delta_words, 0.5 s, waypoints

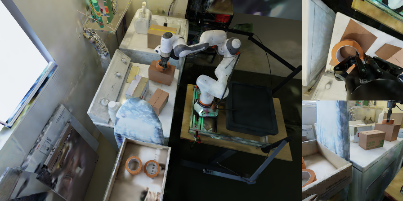R 103 1070 981, -2 100 1, 15 2 -99, 20. Camera 1257, -1 85 52, 100 1 0

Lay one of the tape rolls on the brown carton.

R left 4 down 4 near 8 tipnear 1 ccw 1 tipleft 1 close 20
